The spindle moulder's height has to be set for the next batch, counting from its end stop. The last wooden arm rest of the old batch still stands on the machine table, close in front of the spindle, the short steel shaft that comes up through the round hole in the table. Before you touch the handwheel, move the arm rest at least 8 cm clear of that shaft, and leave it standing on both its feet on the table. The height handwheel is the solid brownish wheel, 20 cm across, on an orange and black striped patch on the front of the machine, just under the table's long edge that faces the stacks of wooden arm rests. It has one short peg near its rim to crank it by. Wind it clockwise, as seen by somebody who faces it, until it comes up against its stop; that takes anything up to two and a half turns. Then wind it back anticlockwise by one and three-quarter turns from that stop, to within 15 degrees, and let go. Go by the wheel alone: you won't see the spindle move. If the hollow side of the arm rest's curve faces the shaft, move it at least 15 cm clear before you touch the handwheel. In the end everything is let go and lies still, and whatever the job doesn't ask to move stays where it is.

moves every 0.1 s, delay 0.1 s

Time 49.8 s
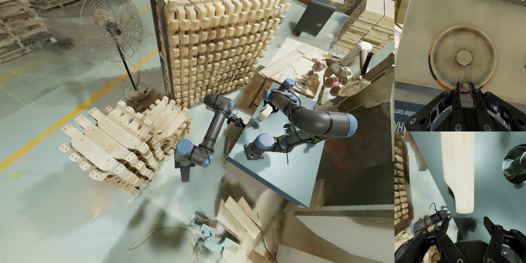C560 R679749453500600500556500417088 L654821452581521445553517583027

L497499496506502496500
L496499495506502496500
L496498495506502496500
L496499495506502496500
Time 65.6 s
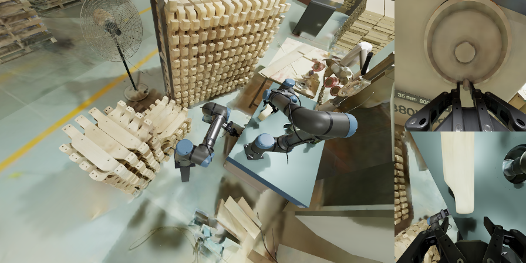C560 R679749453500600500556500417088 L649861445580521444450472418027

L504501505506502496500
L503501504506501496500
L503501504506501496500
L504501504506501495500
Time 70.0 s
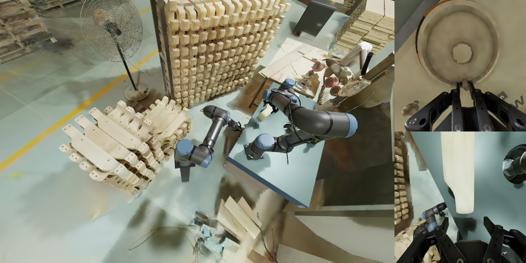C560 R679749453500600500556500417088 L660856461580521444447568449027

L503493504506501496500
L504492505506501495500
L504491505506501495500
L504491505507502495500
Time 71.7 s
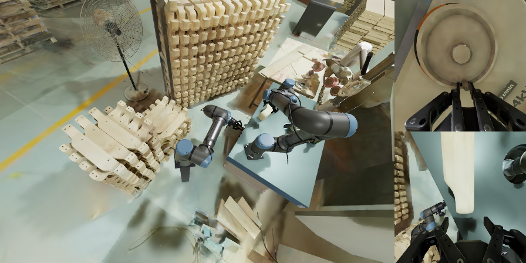C560 R679749453500600500556500417088 L661853463580521444455583466027

L501497501
L501497501
L501497501
L501497501
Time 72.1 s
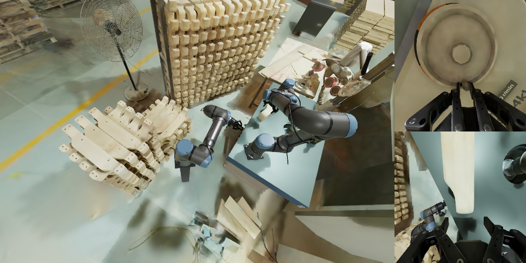C560 R679749453500600500556500417088 L661853463580521444455583466027

L501497501
L501497501
L501498501
hold
hold
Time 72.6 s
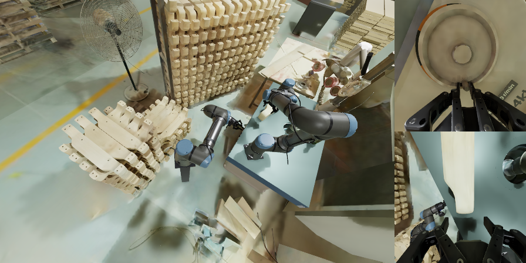C560 R679749453500600500556500417088 L662852464580521444455583466027

hold
L501498501502500498500
L502496502504501496500
L502495502506502495500
L502495502506502496500
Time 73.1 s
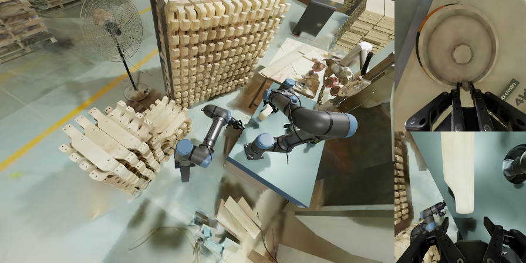C560 R679749453500600500556500417088 L662851464581520444458586470027

L502495502506501496500
L502494503506501496500
L501494502506502495500
L501494502506502496500
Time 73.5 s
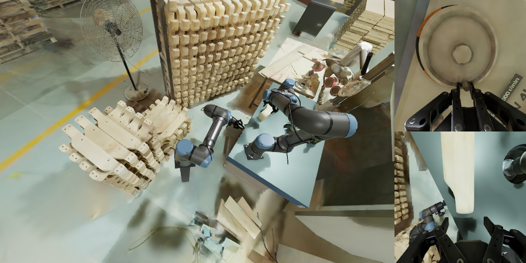C560 R679749453500600500556500417088 L663849465581520444462590477027

L501494502507502496500
L501495502507501496500
L501495502507502495500
L501495501506502496500
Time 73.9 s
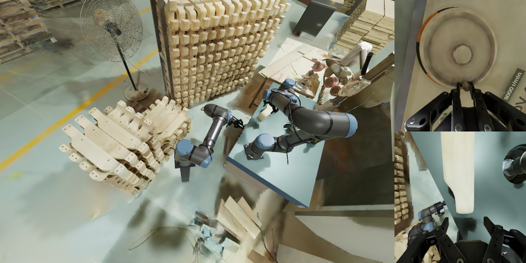C560 R679749453500600500556500417088 L663847465581521445466593486027

L501494502506502496500
L501494501506501496500
L500495501506501495500
L500494501506501496500
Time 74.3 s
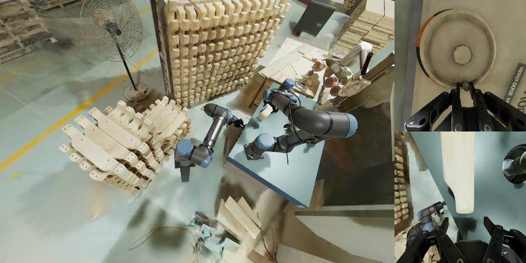C560 R679749453500600500556500417088 L663845466581521445472596495027

L500494501506502496500
L500494501506502496500
L500495501506502495500
L501495501506501496500
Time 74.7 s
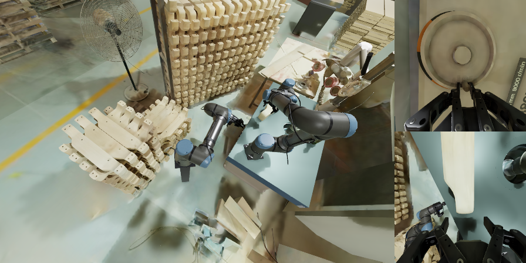C560 R679749453500600500556500417088 L663843466580521444476597502027

L501494501506501496500
L500494501507501496500
L500494500507502495500
L500495500506502496500
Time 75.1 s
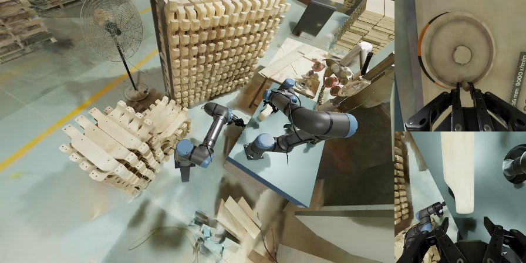C560 R679749453500600500556500417088 L664841466581521445482598510027

L500495500506502496500
L500494500506502496500
L499494500506502495500
L499494499506501496500
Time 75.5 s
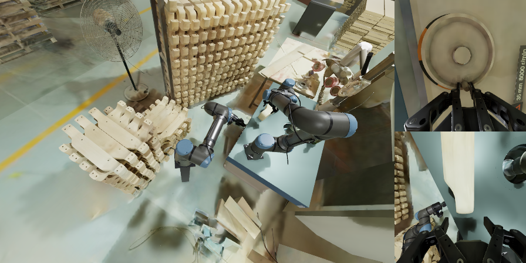C560 R679749453500600500556500417088 L664839466580521444488598518027

L499494500506501496500
L499494500506501496500
L499495500506502496500
L499495500506502496500
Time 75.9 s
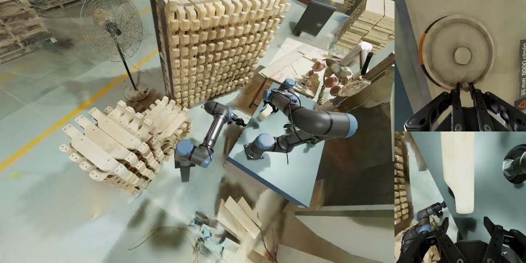C560 R679749453500600500556500417088 L663837466581521445493596526027

L499495499506502496500
L499495499506502496500
L499494499507501496500
L499495499507501496500
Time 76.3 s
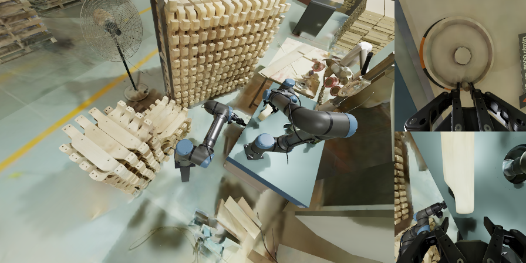C560 R679749453500600500556500417088 L663835466580521445499594535027

L499495498506501495500
L499496498506502495500
L498495498506502496500
L498495498506502496500
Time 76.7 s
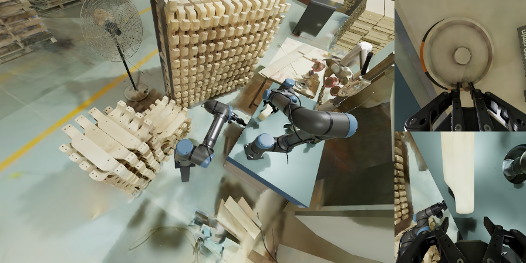C560 R679749453500600500556500417088 L663834465581521445505591541027

L498495498506502496500
L498496498506502496500
L498496498506501496500
L498495498506501496500
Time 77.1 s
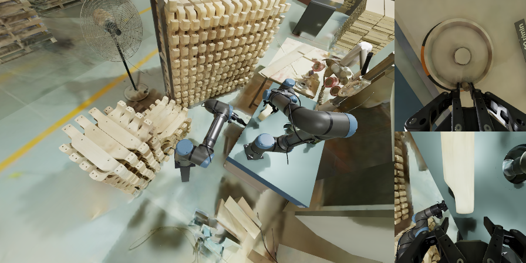C560 R679749453500600500556500417088 L662832464580521444510587548027

L498495497506501496500
L498496497506502496500
L498496497506502496500
L498496497506502496500
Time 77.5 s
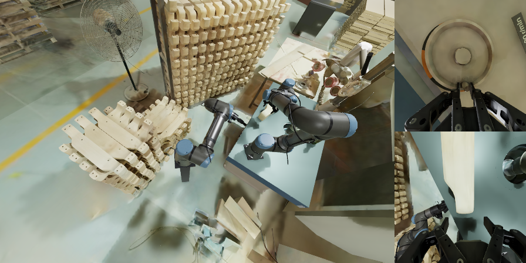C560 R679749453500600500556500417088 L662830464581521445516583554027

L498496497506502496500
L497496497506502496500
L497496497506502496500
L497496497506501496500
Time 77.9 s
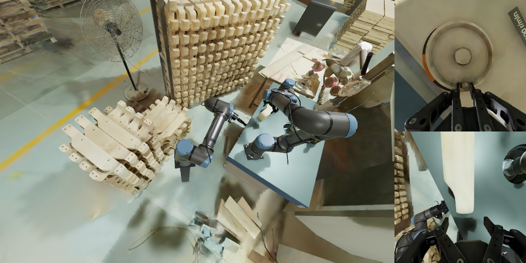C560 R679749453500600500556500417088 L661828463580521444522577560027

L497497497506501496500
L497497497506501496500
L497497497506502496500
L497497496506502496500
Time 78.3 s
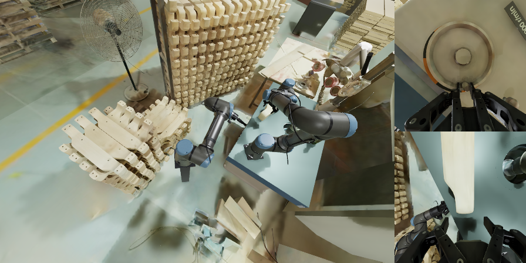C560 R679749453500600500556500417088 L661827462581521445527571565027

L497497496506502496500
L497497496506502496500
L497497496506502496500
L497497496506502496500
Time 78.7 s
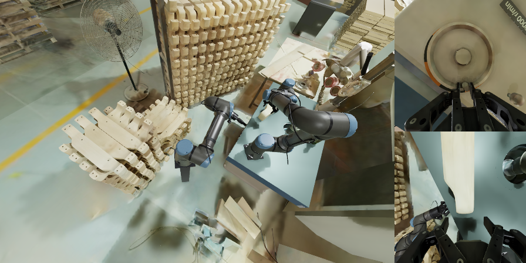C560 R679749453500600500556500417088 L660825461580521444532564570027

L497497496506501496500
L497498496506501496500
L497498496506501496500
L496498496506502496500
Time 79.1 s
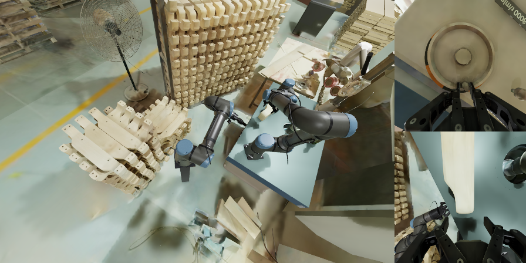C560 R679749453500600500556500417088 L659824459581521445536557574027

L496498495506502496500
L496498495506502496500
L497499496505502497500
L497499497504501497500
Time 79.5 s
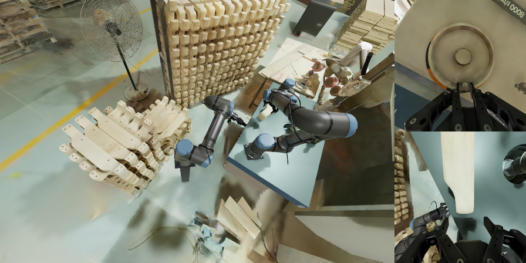C560 R679749453500600500556500417088 L658823458581521445541549577027

L498500497503501498500
L498500497503501498500
L498500498503501498500
L498500497503501498500
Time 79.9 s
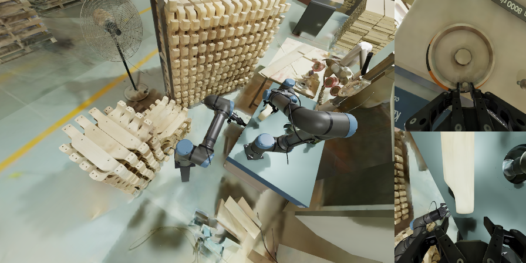C560 R679749453500600500556500417088 L657822457581521445543544579027

L498499497503501498500
L498500497503501498500
L498500497503501498500
L498500497503501498500
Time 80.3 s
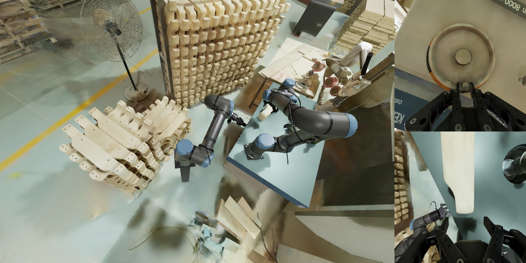C560 R679749453500600500556500417088 L657822457581520445545540580027

L497500497503501499500
L497500497503501499500
L498500498
L499501499
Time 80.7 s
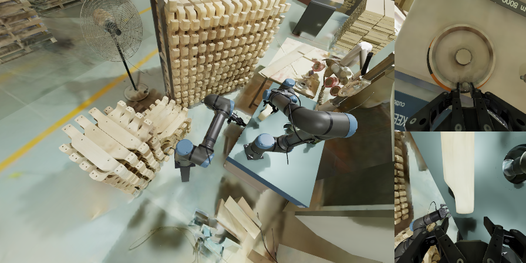C560 R679749453500600500556500417088 L657822456580521444546536581027

hold
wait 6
L498500498502500498500
L497499496504501497500
L496499495506502495500
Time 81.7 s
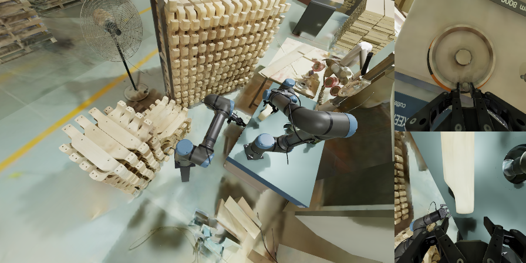C560 R679749453500600500556500417088 L656822455581521445547533582027

L497498496506502496500
L497498496506501496500
L498497496506501496500
L497497495506502495500
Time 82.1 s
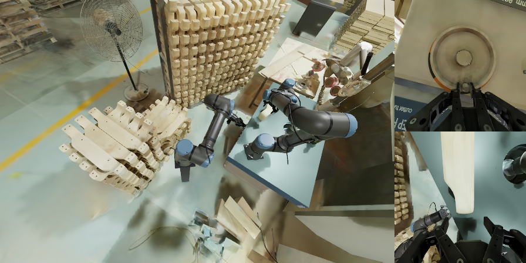C560 R679749453500600500556500417088 L655821454581521445550525583027

L497497495506502495500
L497498495506502496500
L498498496507501496500
L498498496507501496500
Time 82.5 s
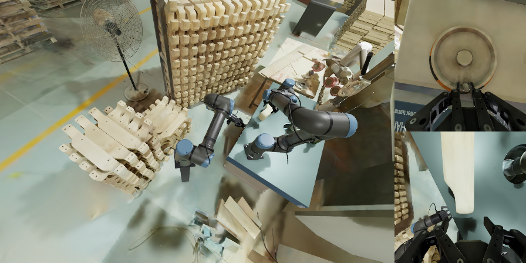C560 R679749453500600500556500417088 L654821452580521444554515583027

L497498495506501496500
L497498496506502496500
L497499496506502495500
L497499496506502495500
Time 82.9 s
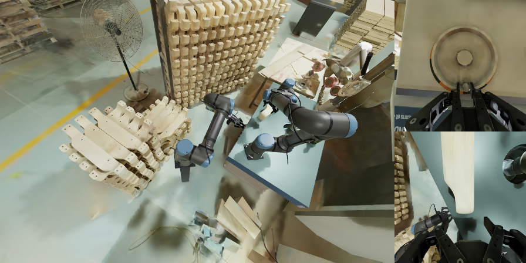C560 R679749453500600500556500417088 L653821450580521444556506583027

L497499495506501496500
L497499495506501496500
L497499495506502496500
L497499495506502495500
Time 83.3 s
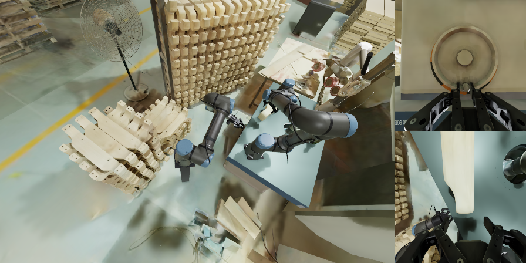C560 R679749453500600500556500417088 L651821449581521445557496582027

L497499495506502496500
L497499496507501496500
L497500496507502496500
L497500496506502496500
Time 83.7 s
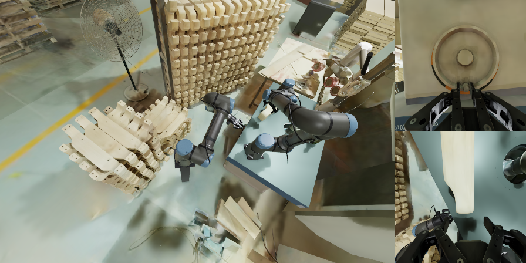C560 R679749453500600500556500417088 L650821447581521445559487580027

L497500496506502495500
L497500496506501496500
L497500495506501496500
L497500495506501496500
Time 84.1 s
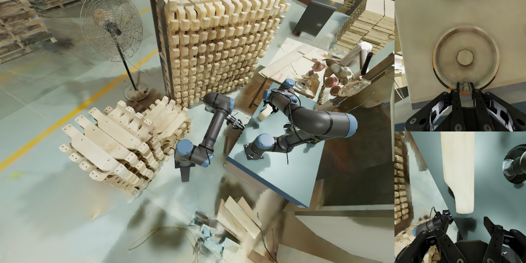C560 R679749453500600500556500417088 L649821445581521445559478577027

L497501496506502495500
L497501496507502495500
L498501496506502496500
L497502495506501496500
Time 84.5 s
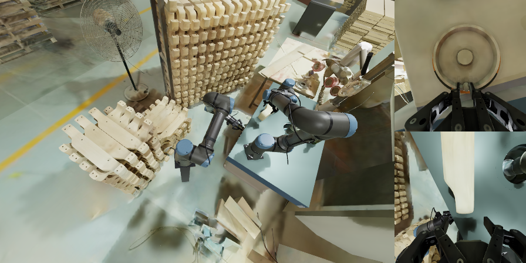C560 R679749453500600500556500417088 L648822444581521444559468574027

L497501495506501496500
L498501497504501497500
L499501498504501498500
L499501498504501498500
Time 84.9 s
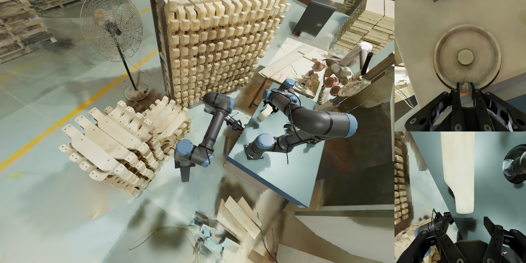C560 R679749453500600500556500417088 L647822443581521444559461571027

L498502496504501497500
L498501497503501497500
L498500497503501497500
L498501498503501498500
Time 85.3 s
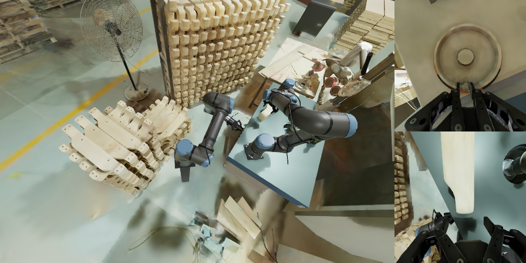C560 R679749453500600500556500417088 L647822442581521444558456568027

L498501498503501498500
L499501498503501498500
L499501498503501498500
L499501498503500498500
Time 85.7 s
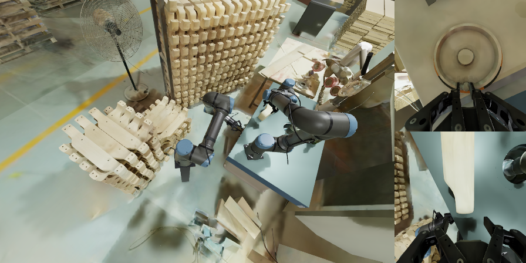C560 R679749453500600500556500417088 L646823441580521444558452566027

L498502498503500498500
L499501498
L499501499502501499500
L499501498502501499500
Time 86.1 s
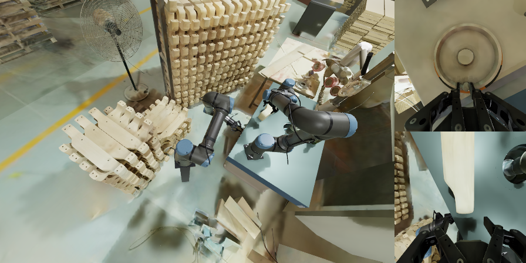C560 R679749453500600500556500417088 L646823441581521445557449564027

L498501497503501498500
L499501497503501498500
L499501498
hold
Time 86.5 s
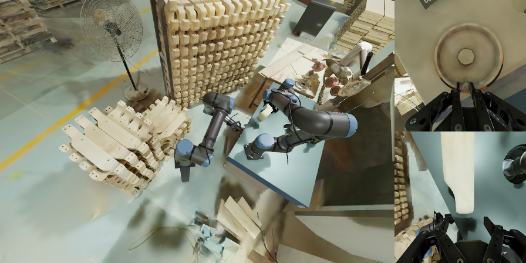C560 R679749453500600500556500417088 L645824440580521444557446562027

hold
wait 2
L497499503
L493499506499499501500
L491499509498499501500
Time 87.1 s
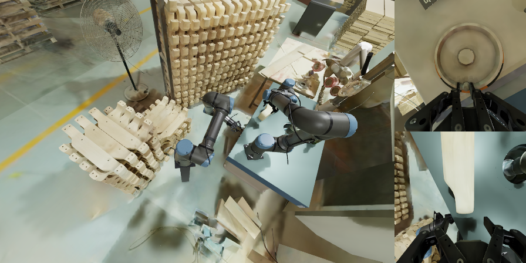C560 R679749453500600500556500417088 L644824441580521444557446562027

L492498509
L493498508498500501500
L493499506
L495499505
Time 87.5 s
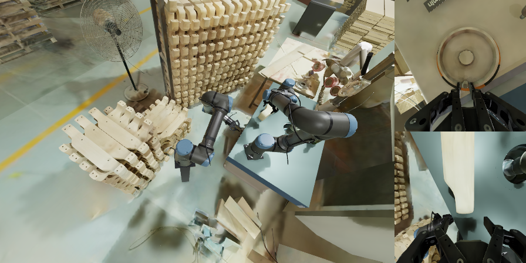C560 R679749453500600500556500417088 L641824443580521444558449564027

L497499503482495512500
L499499502464490525500
L500499502450486534500
L501499501451487534500
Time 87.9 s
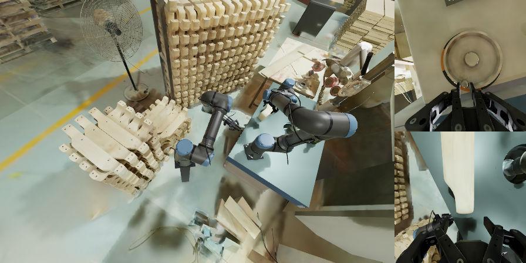C560 R679749453500600500556500417088 L641823444580521444557500582027

L500499501451487534500
L500500500451487534500
L500499500451487534500
L501498501451487533500
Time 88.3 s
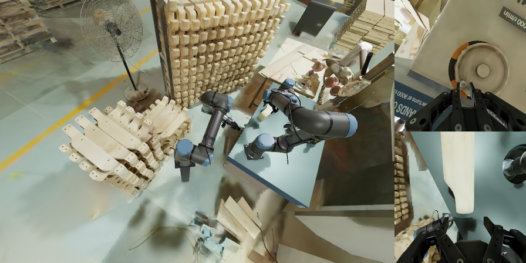C560 R679749453500600500556500417088 L641824444580521444533562571027

L500498502451487533500
L500499501451487533500
L500499501451487534500
L501499501451487534500
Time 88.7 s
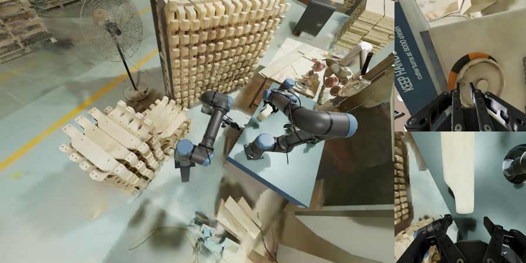C560 R679749453500600500556500417088 L641824444580521444489597520027

L500499501451487534500
L500499500451487534500
L500499500451487533500
L501499501451487533500
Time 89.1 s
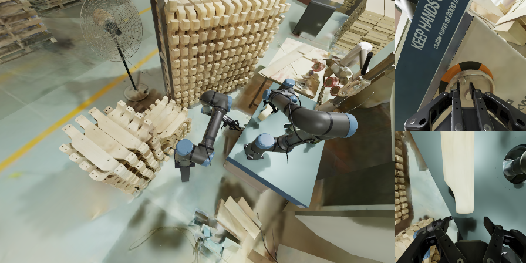C560 R679749453500600500556500417088 L641824444580521444451575457027

L501499500451487533500
L500499500451488534500
L500499500451488534500
L500499501451488534500
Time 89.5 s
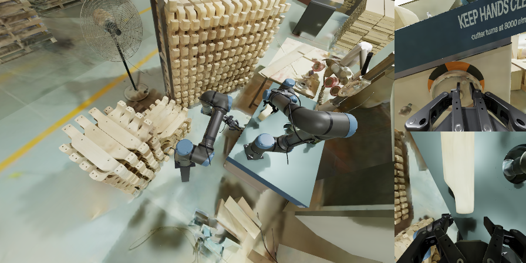C560 R679749453500600500556500417088 L641824444580521444442509419027

L501499501451487534500
L501499500451487534500
L501498500451487534500
L501498501452487533500
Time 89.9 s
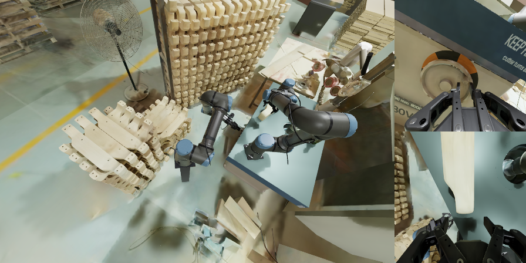C560 R679749453500600500556500417088 L641824444580521444467437429027

L501498501452487533500
L501499501451487533500
L500499501451487534500
L500500501451488534500
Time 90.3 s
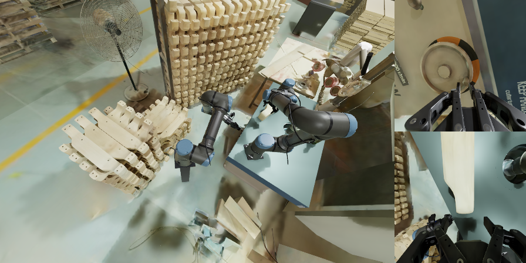C560 R679749453500600500556500417088 L641823444581521445511403480027

L500501499451488534500
L501500500451487533500
L500501499451487534500
L500501500450487534500
